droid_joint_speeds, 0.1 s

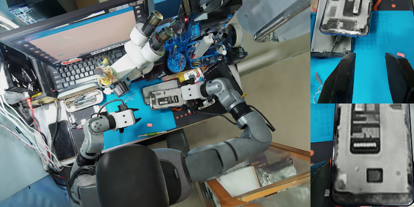R joints -9 -67 20 -1 19 -5 62, 182 -186 51, 5 64 -77, 99 -13 -5, 76. L joints -17 33 -25 -43 11 49 -72, 162 0 98, -2 -78 -63, -100 4 -2, 27. Camera 161 -55 851, 3 -3 -100, -28 -96 2

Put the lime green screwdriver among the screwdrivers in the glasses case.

[1.08, -0.22, -0.77, 0.63, 0.65, -0.46, -0.09, 0.20, -1.23, -0.55, -1.22, 0.65, 0.44, 0.63, -0.02, 0.68]
